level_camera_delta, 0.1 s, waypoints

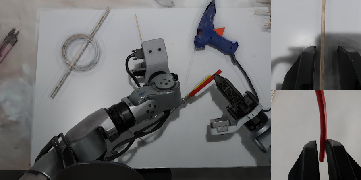R 227 718 124, -64 1 77, -24 -95 -19, 6. L 91 833 176, -11 83 55, 98 0 20, 18. Camera 846, 7 99 13, 100 -7 0

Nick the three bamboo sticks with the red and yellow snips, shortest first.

R501499501501500500494 L498503501501499500482
